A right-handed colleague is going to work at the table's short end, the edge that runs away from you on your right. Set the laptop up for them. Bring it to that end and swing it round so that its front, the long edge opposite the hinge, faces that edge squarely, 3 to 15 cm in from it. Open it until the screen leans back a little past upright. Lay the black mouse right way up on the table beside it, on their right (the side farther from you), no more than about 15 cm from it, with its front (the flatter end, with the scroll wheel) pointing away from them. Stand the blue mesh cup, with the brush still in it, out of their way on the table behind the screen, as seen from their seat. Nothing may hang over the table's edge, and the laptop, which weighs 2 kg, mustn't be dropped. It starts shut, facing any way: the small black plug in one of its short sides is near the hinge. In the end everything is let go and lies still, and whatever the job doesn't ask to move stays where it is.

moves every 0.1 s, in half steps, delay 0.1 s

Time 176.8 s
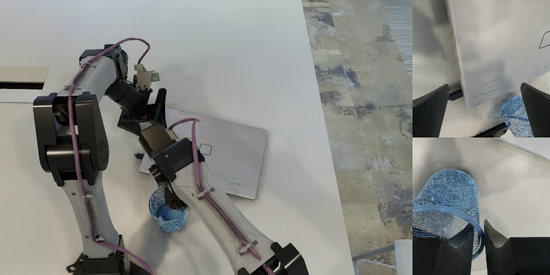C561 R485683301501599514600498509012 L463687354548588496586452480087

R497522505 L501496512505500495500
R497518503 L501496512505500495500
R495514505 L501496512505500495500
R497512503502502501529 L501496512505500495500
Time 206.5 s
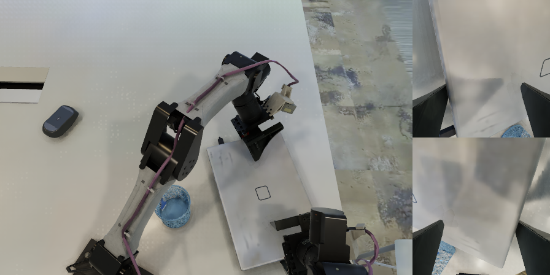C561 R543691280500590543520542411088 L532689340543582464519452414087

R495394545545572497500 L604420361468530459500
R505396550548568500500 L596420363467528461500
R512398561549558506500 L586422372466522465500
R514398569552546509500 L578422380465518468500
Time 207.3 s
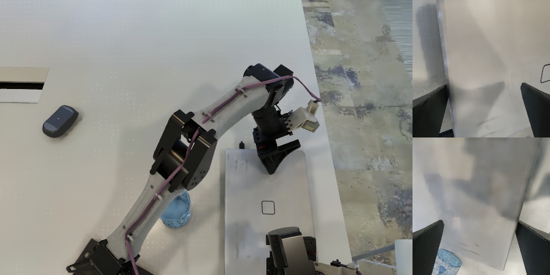C561 R538692271516592535495536407088 L543690331544579458497454411087

R518444568538520496500 L531494405465506495500
R517450566536518497500 L530498409468506496500
R515464550528514497500 L522494434478504495500
R511476532519510495500 L514504457487504499500
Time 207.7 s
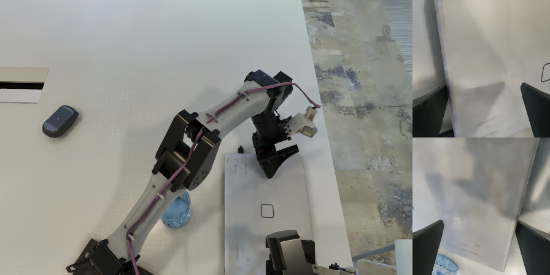C561 R538696270516593534495535407088 L542694330542579456497452412087

R508482514512506497500 L508502483496502499500
R505490497505504497500 L503502510504502499500
R506486484507504496500 L503498520
R505480472508504498500 L506492531
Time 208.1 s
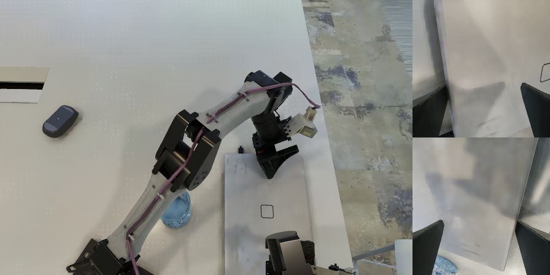C561 R538696269516593534495535407087 L543694330543579456497452412087

R507482480507504496500 L505480528503502497500
R509486496507504496500 L502468522507502494500
R511492501505504495500 L487438520512500489500
R511492501505504495500 L476414519515498486500
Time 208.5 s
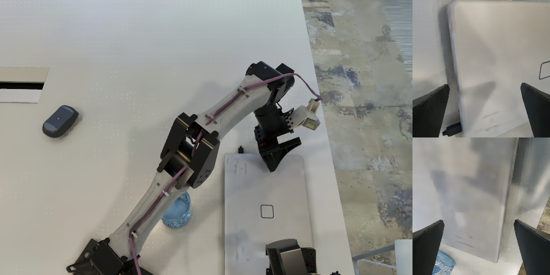C561 R537694266515592535494536407087 L544690334544579456496453412087

R511492501505504495500 L428416525515490496500
R511492501505504495500 L392418537519482501500
R511492501505504495500 L360442541517478510500
R511492501505504495500 L346468543515476517500
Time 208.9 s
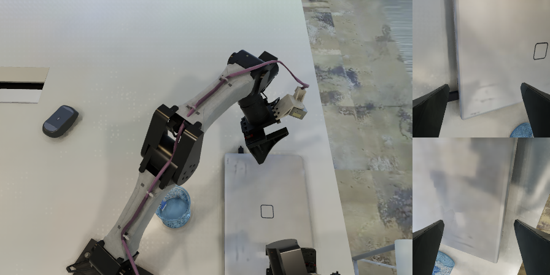C561 R537694266515593535494536407087 L532682337546580462503456410087

R509494504505504495500 L343486539514476521500
R507496502503504495500 L344490537516476521500
R504498501 L344484535518476520500
R504498501 L344480535518476520500
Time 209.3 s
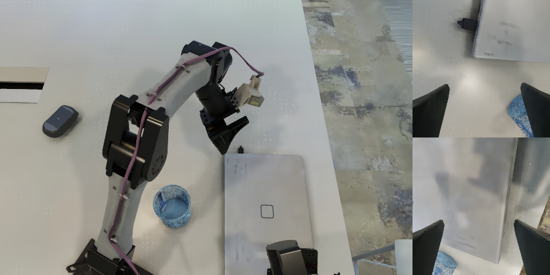C561 R538694266517592536493537407087 L503681344543586473524460412087

R502498501 L342480537518476520500
L342484535518476520500
L341488533518476520500
L341488533518476520500
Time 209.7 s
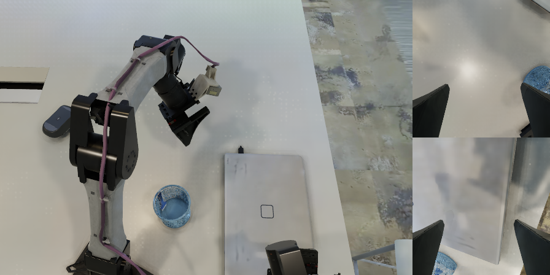C561 R538694266518592536493538408087 L481681350539591483541466415087

L343486531518476520500
L343486531518476520500
L342486529518476520500
L342484529517476518500
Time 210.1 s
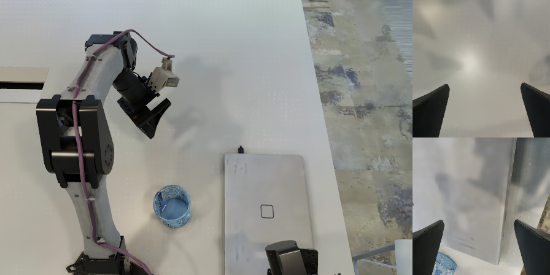C561 R538694266518592536493538408087 L455681356533594494558475422087

L343482533517476518500
L343482539519474518500
L344490543517474516500
L345504539512474515500
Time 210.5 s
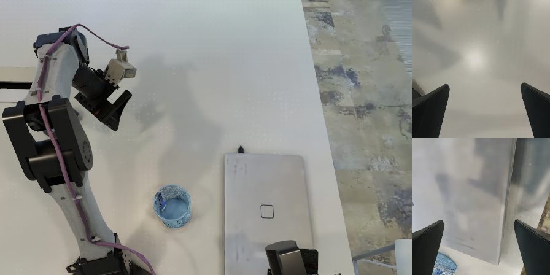C561 R538694266518592536493538408087 L429679361526596508572486432087

L346510536509474512500
L350506533511474512500
L369506530511478510500
L390506523508482508500
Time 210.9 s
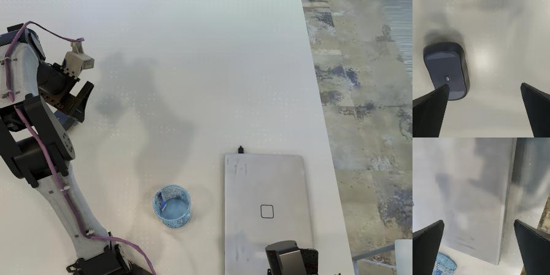C561 R538694266518591536493538408087 L400679368518596521585496447087

L434518515503490505500
L463526510501496504500
L487528505
L491526506
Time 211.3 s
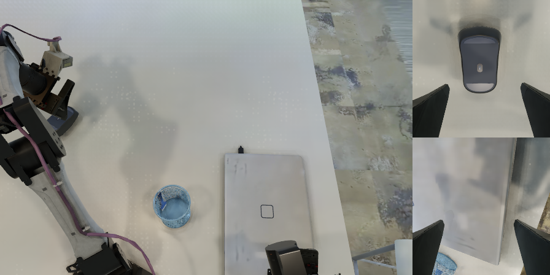C561 R538694266518591536493538408087 L392681370516596524588498452087

L496522501
L498522494
L500520494494500500500
L500520494494500500500
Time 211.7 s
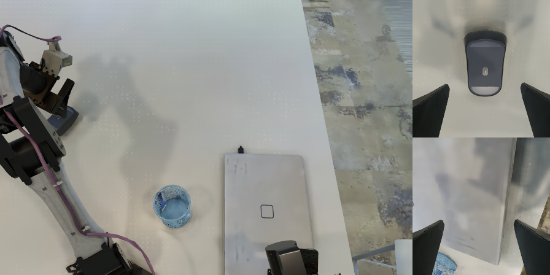C561 R538694266518591536493538408087 L392682371515595526588500452087

L500520494
L500518494
L500518494
L500518494
L500518494
L500518494
L500518494
L500516494
L499512496
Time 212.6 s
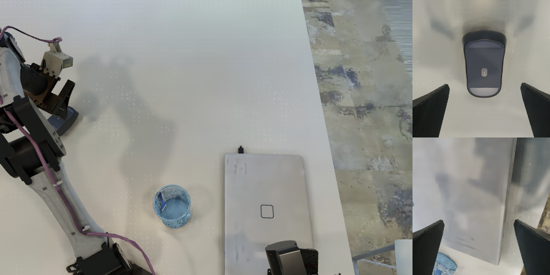C561 R538694266518591536493538408087 L392683370515596525588499452087

L499506498
hold
hold
hold
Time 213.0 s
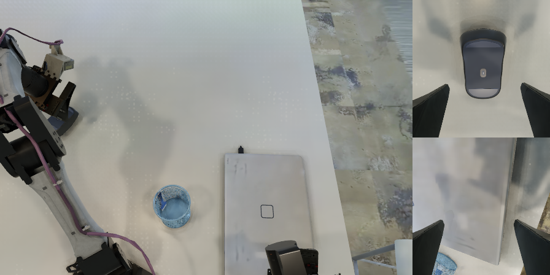C561 R538694266518591536493538408087 L392685370515596523588498452087

hold
L503518503
L503538505500502500500
L507558502
L509568504498504501500
L511560501
